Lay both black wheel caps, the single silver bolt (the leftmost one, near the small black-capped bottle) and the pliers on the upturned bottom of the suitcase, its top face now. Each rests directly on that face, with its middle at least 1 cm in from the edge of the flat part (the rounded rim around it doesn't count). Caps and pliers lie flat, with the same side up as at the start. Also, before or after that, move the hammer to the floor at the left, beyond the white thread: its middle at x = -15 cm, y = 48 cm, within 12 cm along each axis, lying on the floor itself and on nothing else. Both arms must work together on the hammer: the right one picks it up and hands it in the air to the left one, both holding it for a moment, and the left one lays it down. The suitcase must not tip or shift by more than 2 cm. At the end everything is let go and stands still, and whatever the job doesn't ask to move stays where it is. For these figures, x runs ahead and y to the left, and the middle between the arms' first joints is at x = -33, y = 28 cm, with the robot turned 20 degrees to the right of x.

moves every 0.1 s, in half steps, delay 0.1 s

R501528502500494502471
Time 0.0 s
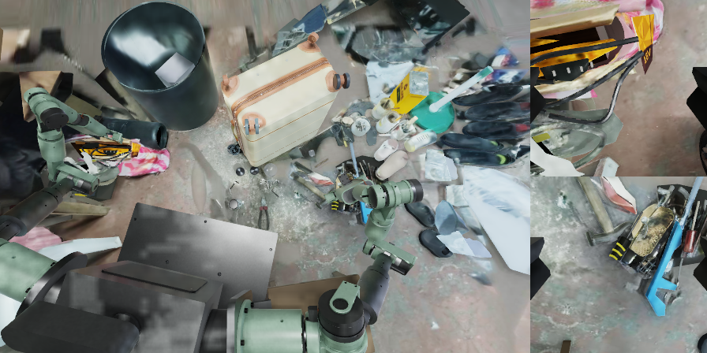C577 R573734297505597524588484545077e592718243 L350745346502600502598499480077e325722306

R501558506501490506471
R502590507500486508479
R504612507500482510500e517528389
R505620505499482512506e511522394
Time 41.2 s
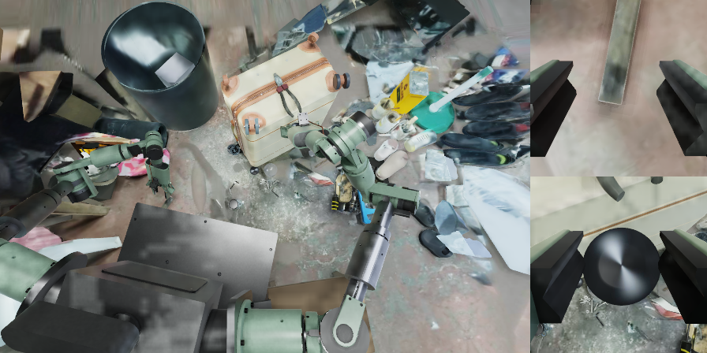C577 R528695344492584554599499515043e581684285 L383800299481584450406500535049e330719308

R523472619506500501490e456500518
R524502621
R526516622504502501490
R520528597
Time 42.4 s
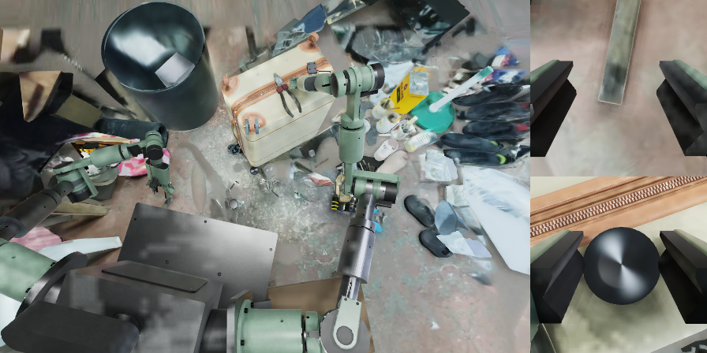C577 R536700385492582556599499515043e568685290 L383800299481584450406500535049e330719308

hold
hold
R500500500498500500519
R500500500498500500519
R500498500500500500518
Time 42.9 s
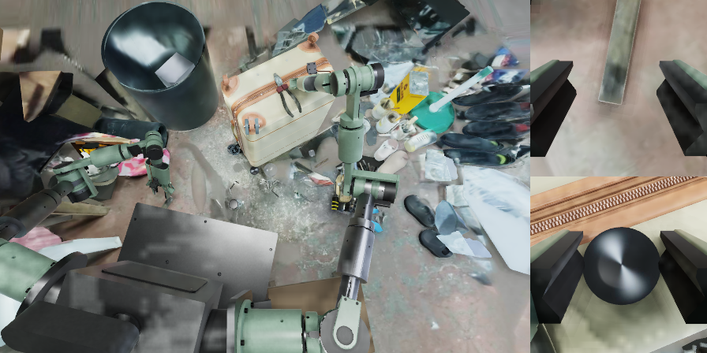C577 R536700385492583556599499515048e567685290 L383800299481584450406500535049e330719308

R500500500500500500509
hold
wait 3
R501480488504500501500
R503458478508500502500
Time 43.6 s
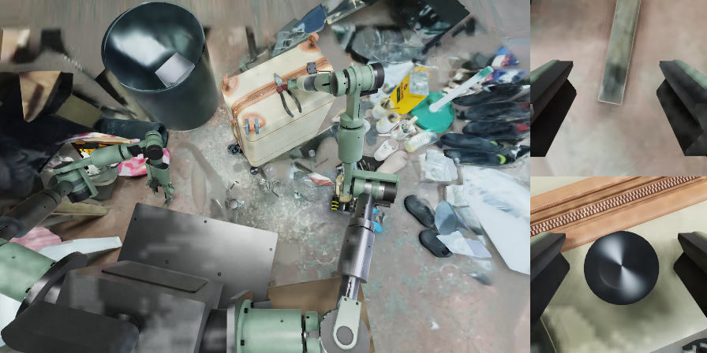C577 R536699384492582556599499515060e568685290 L383800299481584450406500535049e330719308

R501448447508502502500
R497444417508502502500
R488466394502504499500e490520491
R482490380498508500500e477526494
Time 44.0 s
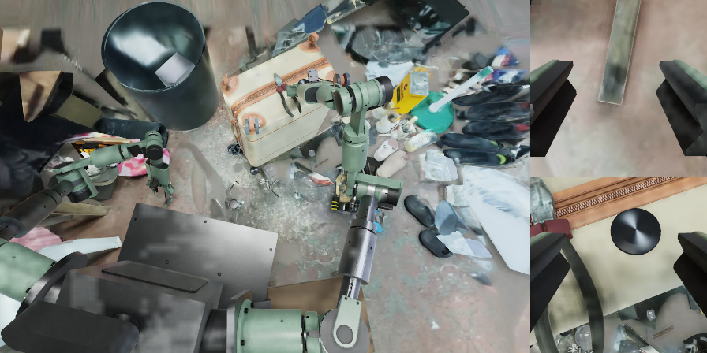C577 R535688370492579560599500513060e569686289 L383800299481584450406500535049e330719308

R472512378496508501500
R471524382496508499500
R461548396494504499500
R455572407492500498500
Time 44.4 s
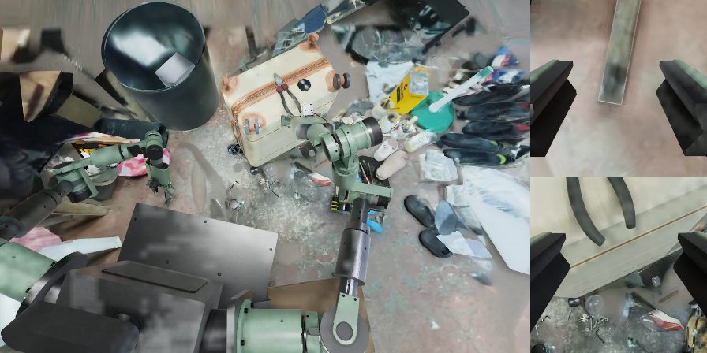C577 R530692345496581559600500507060e564693286 L383800299481584450406500535049e330719308

R452592427490500500500
R450602443490500500500
R450608451490500500500
R449612455490500500500
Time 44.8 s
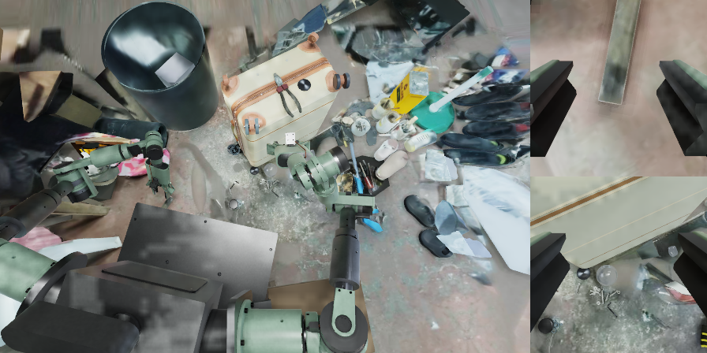C577 R519711330497585553600500507060e558706278 L383800299481584450406500535049e330719308

R451612455490500500500e494562441
R451612455488500499500e498556442
R456600461490498498500
R461588464492498498500
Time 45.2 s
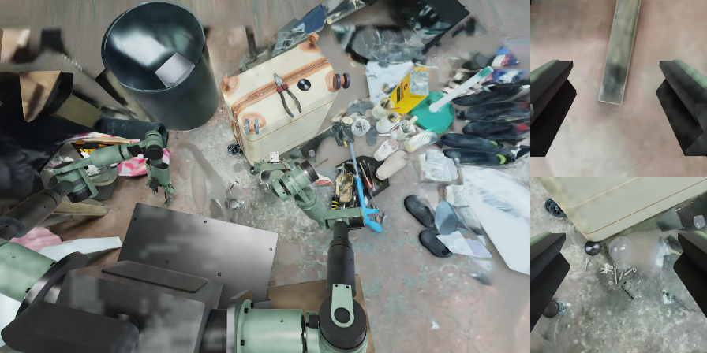C577 R509735321497589546600500507060e556719266 L383800299481584450406500535049e330719308

R478548480
R495512495
hold
hold
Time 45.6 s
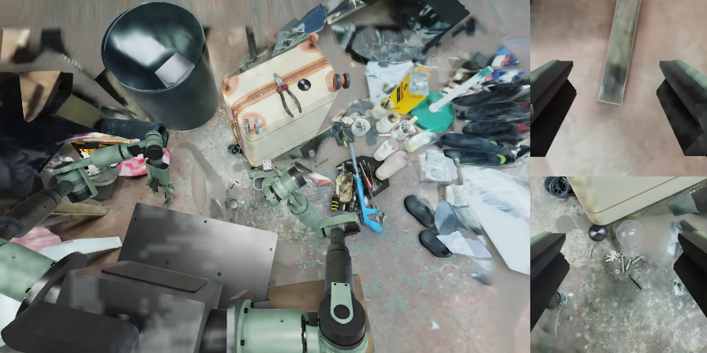C577 R505744317498590544600499508060e554724260 L383800299481584450406500535049e330719308

hold
R493506504e498500500
R476526513500504502500e499502498
R457556523500508502500e499504498
R443584531502510500500e499504498
R439610533504512499500e499504498
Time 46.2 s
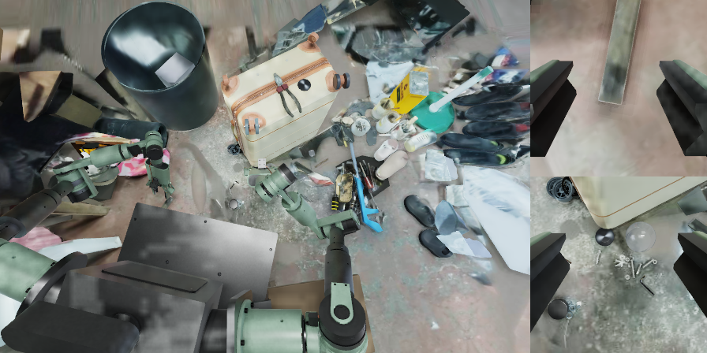C577 R498753321498590544600501502060e554725260 L383800299481584450406500535049e330719308

R443632531504512499500e499504498
R454646528507512498500e500504500
R470652524509510498500e500502500
R487648520511508497500e502502500
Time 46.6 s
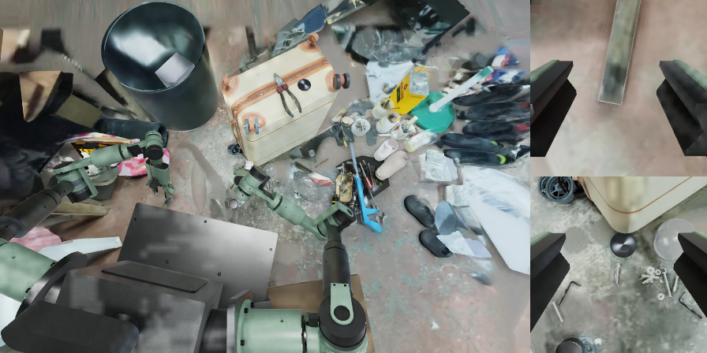C577 R487782328503588548600501492060e554726260 L383800299481584450406500535049e330719308

R504634515511506497500e501500502
R512612511509502496500e503500503
R516582510509500498500e501500502
R511546507e504500501
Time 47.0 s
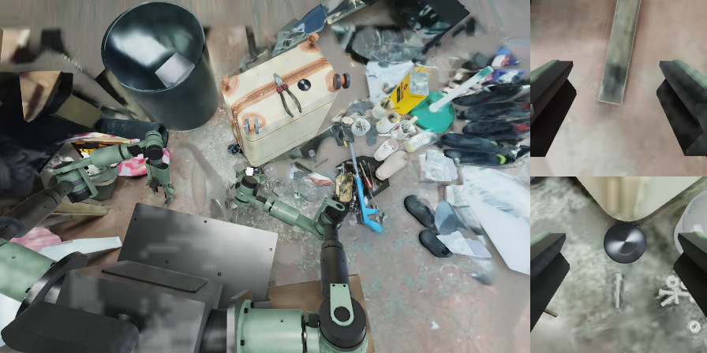C577 R488809331507584554599500488060e554726260 L383800299481584450406500535049e330719308

R505516503e500500500
hold
hold
hold
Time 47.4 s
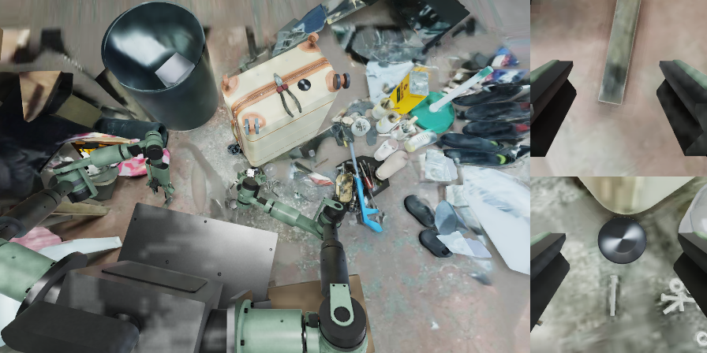C577 R488813331507583555599500489060e554726260 L383800299481584450406500535049e330719308

hold
R502520511
R503538521
R504544526e474522471
R502544525e470526464
R503538515
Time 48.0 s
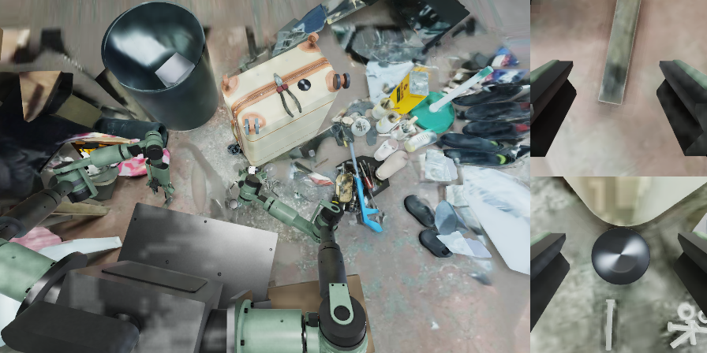C577 R490820337507583556599499489060e551728257 L383800299481584450406500535049e330719308

R501528513
R500520510e477514476
R499514506e476518470
R500510500
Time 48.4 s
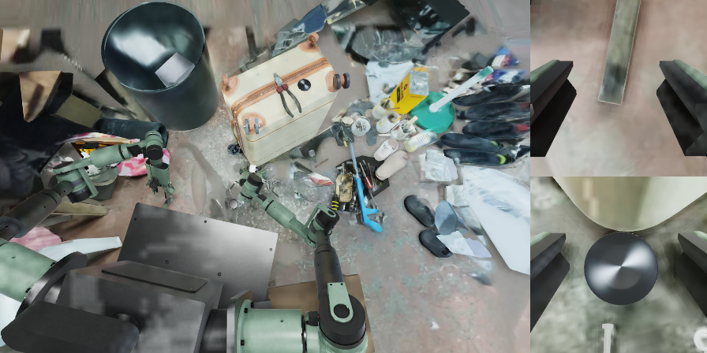C577 R490826339507583556599499489060e547730253 L383800299481584450406500535049e330719308

hold
hold
hold
R500500500500500500460
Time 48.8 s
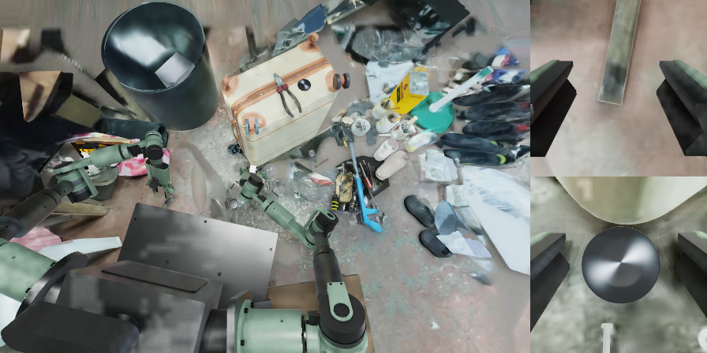C577 R490827339507583556599500488060e545731252 L383800299481584450406500535049e330719308

R500500500500500500460
R500500500500500500460
R500500500500502500460
R500498500500500500460
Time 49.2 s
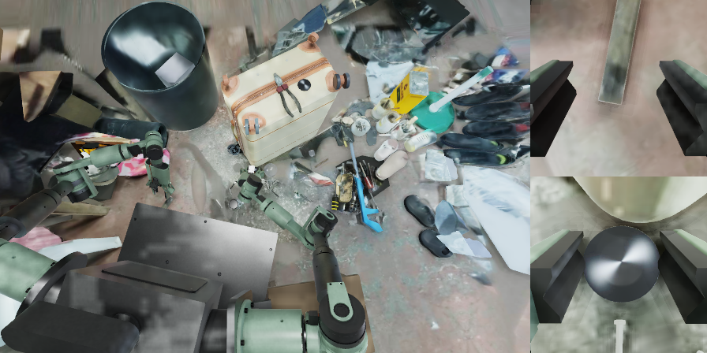C577 R488826339506583556599500488043e545731252 L383800299481584450406500535049e330719308

R500500498500500500460
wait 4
R499482485498494500490
R497464470496488499490
R500434459498486500490
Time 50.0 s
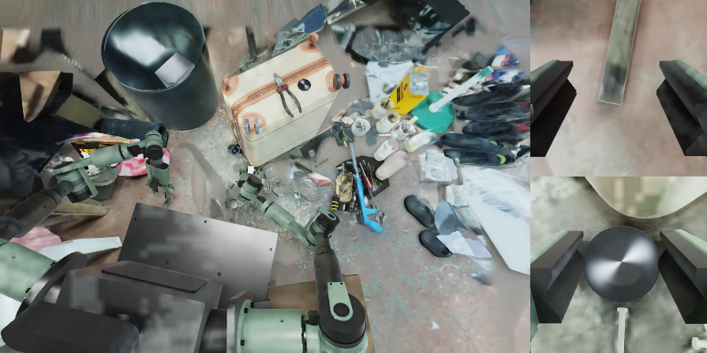C577 R487823337505583555600500492043e548732251 L383800299481584450406500535049e330719308

R501408453502486500490e560506471
R512394458502484500490e563500476
R522386462502484500490
R535382484500484500490
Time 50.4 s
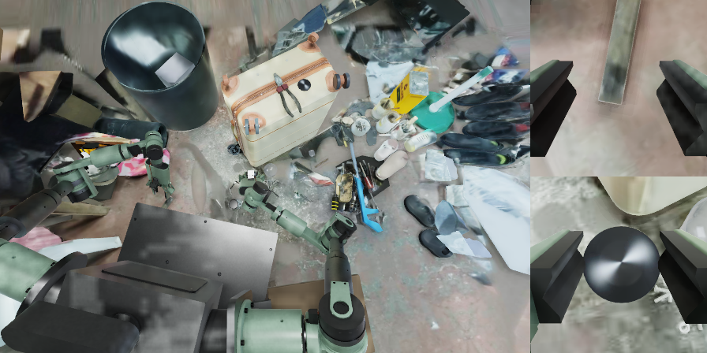C577 R488803327498583556600500504043e561731248 L383800299481584450406500535049e330719308

R548384499498484500490
R559386512498484500490
R565392520498484500490
R568394525498484500490
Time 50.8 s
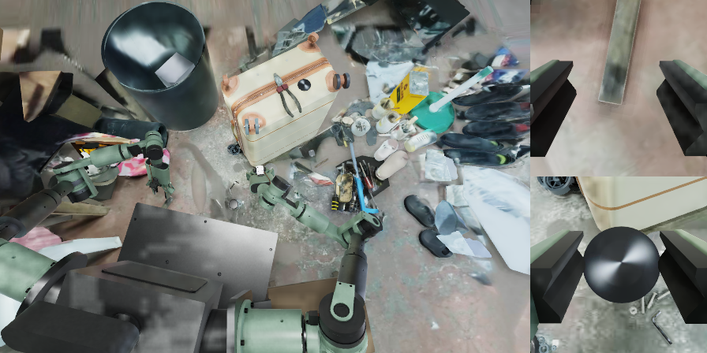C577 R499778327491584554599500517043e577722253 L383800299481584450406500535049e330719308

R568392525498484500490
R566392524498484500490
R566392524498484500490
R566390524498486500490
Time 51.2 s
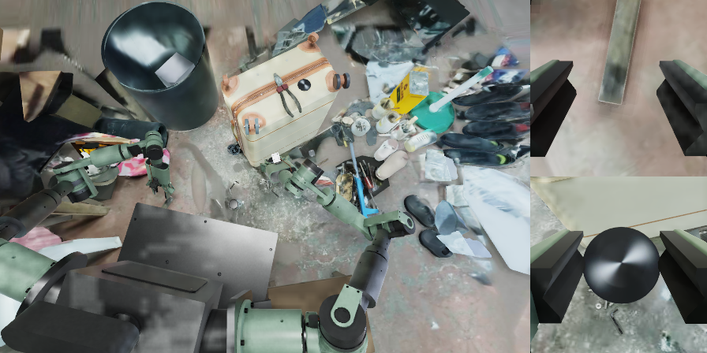C577 R513755332484585550595500530043e593708259 L383800299481584450406500535049e330719308

R564390524498486500490
R562388525498486500490
R558386524498486500490
R549384526498484500490
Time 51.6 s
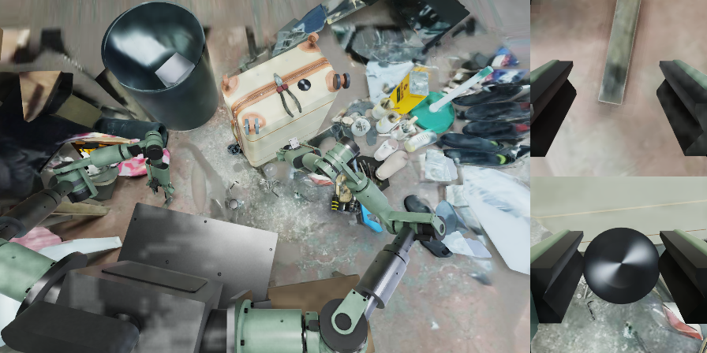C577 R526732336479586546591500541043e603693263 L383800299481584450406500535049e330719308

R545382527498484500490e501454529
R530378530503492503490e485466536
R516378528507500506490
R485386544509500504490
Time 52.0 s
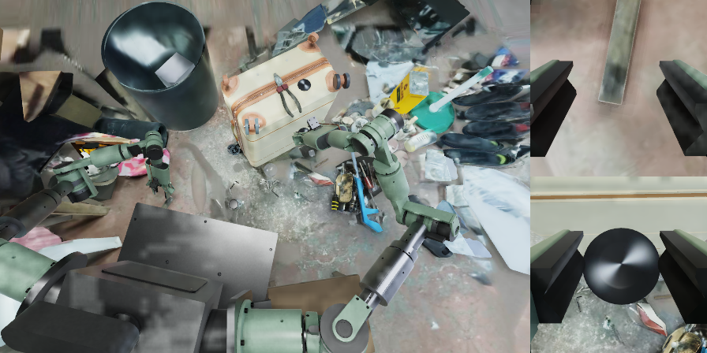C577 R536706343475586546588500548043e604682270 L383800299481584450406500535049e330719308

R461396560511500505490e436468569
R433434574511498505490e398504572
R412468582509500506490
R402494581507500506490
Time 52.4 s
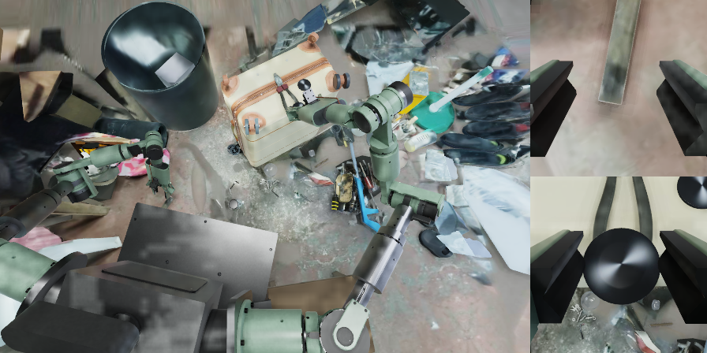C577 R526688357472581552588499548043e589678283 L383800299481584450406500535049e330719308

R400508583509498504490
R400512581509500504490
R403514577507500506490e379528522
R421526561
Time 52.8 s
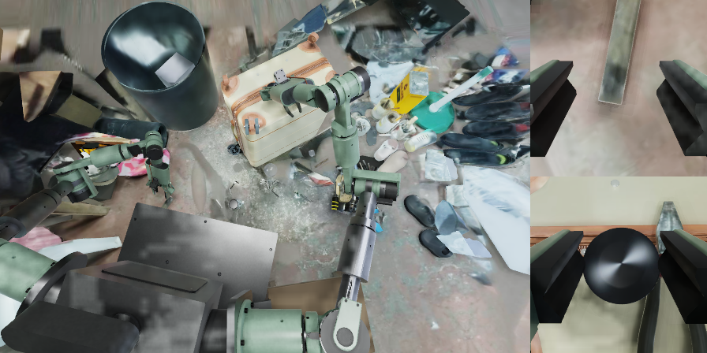C577 R506689375470576557588499548043e567684291 L383800299481584450406500535049e330719308

R442536546501500502490
R464534530
R483532519499500498490
R491526510e466512498
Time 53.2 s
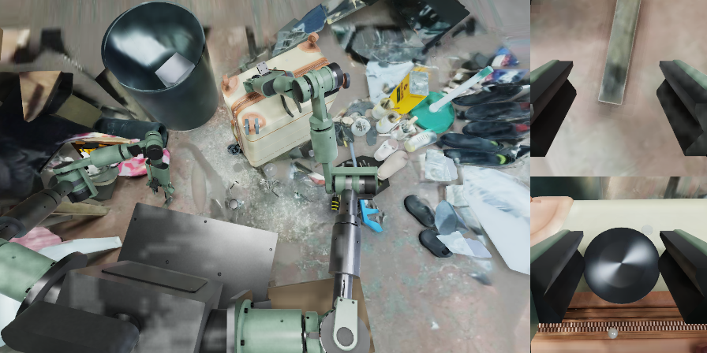C577 R495696384469575558588500548043e554687292 L383800299481584450406500535049e330719308

R495520505497500497490e464516495
R496512501
hold
hold
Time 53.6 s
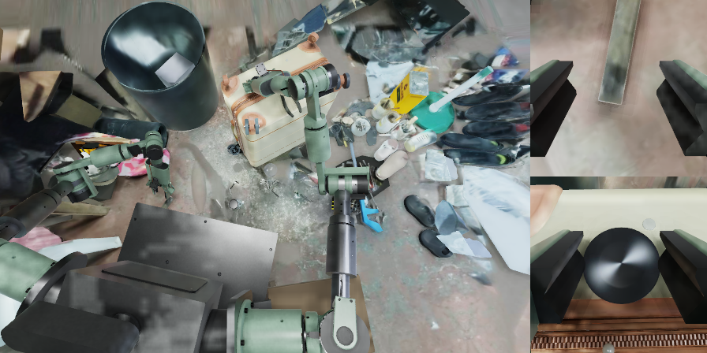C577 R494699385470577557588499547043e550689292 L383800299481584450406500535049e330719308

hold
R500500500500498500518
R500500500500498500518
R500500500500500500517
R500500500500500500508
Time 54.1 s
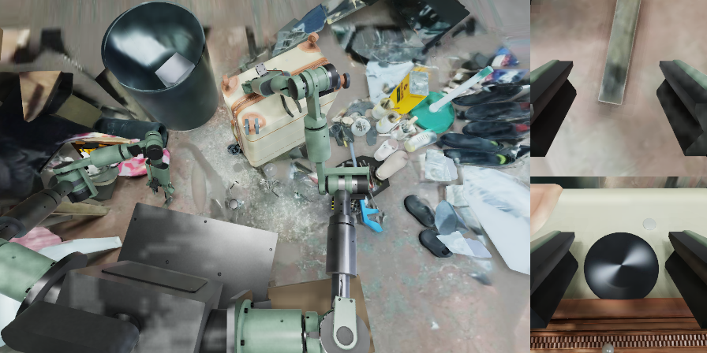C577 R494700385470577556588499548055e550689292 L383800299481584450406500535049e330719308

hold
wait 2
R504480491503500503500
R511460482507500504500
R529448458507500504500
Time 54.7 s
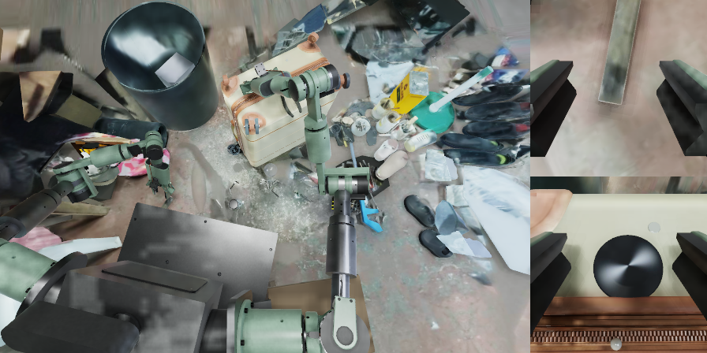C577 R494696384468575558587499549059e550689291 L383800299481584450406500535049e330719308

R547444435505498503500e527510490
R563466417498496500500e534512486
R574492405493494496500
R577500403493494494500
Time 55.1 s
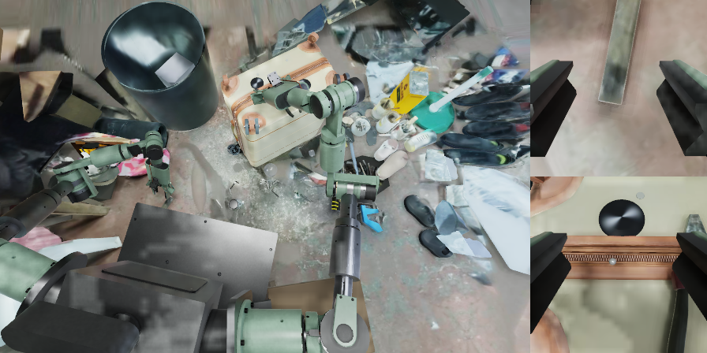C577 R504688368466575557586500551059e557691289 L383800299481584450406500535049e330719308

R579502404491494494500
R566518399491492494500
R553534393491492494500
R522562400487496493500
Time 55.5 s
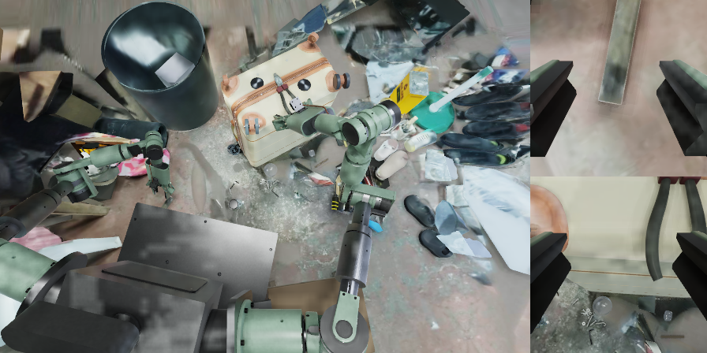C577 R519690346467579551583499556059e568694284 L383800299481584450406500535049e330719308

R493580410487500493500
R466592426489500493500
R451598441489498493500
R445602448489498493500
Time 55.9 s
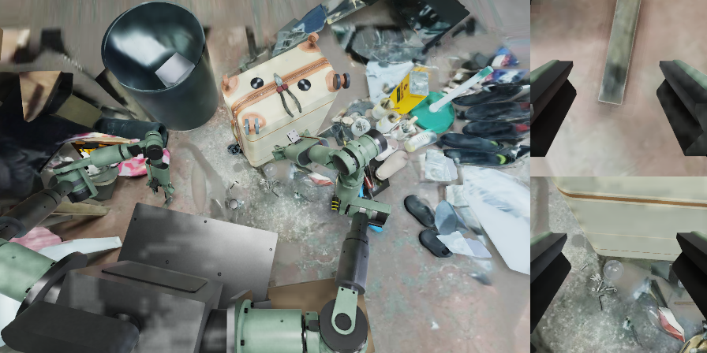C577 R518707329471585544583499556059e568705276 L383800299481584450406500535049e330719308

R442600449489500493500
R447588454491500494500e485546459
R454578460493500496500e490538463
R477544478
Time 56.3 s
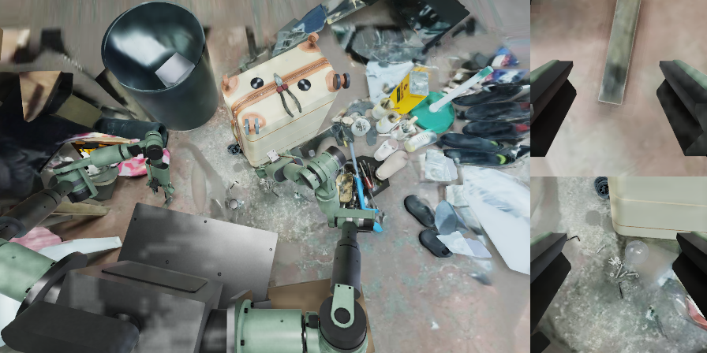C577 R506727319475589537583500556059e562716268 L383800299481584450406500535049e330719308

R495510495
hold
hold
R494504501e500500500
R480514507500498500500e499502498
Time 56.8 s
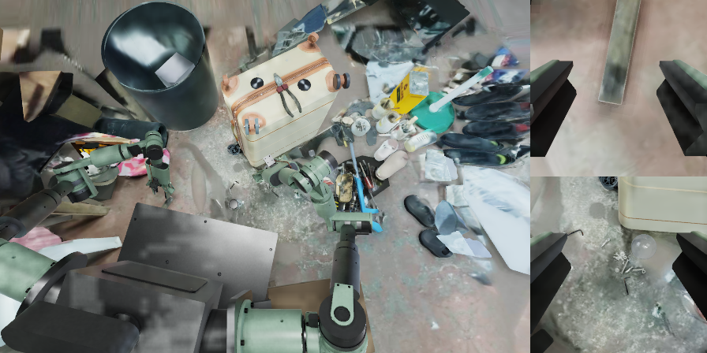C577 R504731317475590536583500556059e562719265 L383800299481584450406500535049e330719308

R462530513500496500500e497506495
R443548515500494502500e498510491
R430564516501494502500e499512487
R422580514501494502500e499514485
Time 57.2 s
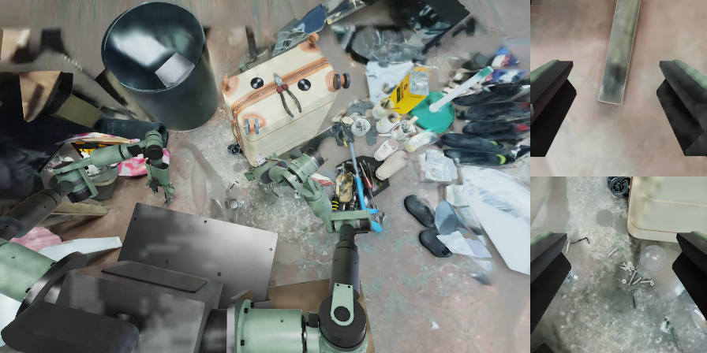C577 R494739320474589536581500559059e562720264 L383800299481584450406500535049e330719308

R416596508500492502500e497514485
R415610502500492502500e498514483
R421620493501492502500e502514482
R428626485502492500500e502514482
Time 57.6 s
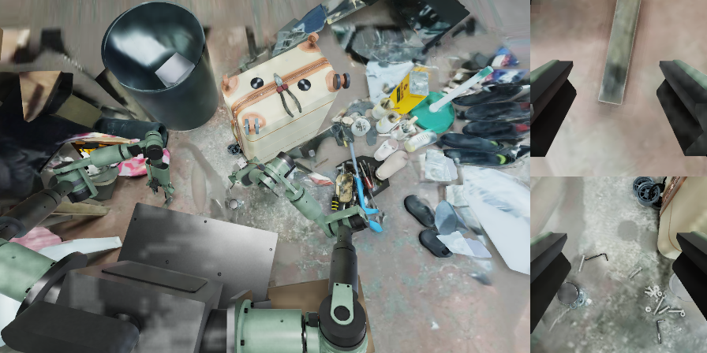C577 R476761322470589535578502563059e561723261 L383800299481584450406500535049e330719308

R437630479502492500500e502512484
R447628471504490501500e504512484
R459622463504490501500e506510485
R470612464504490501500e503508488
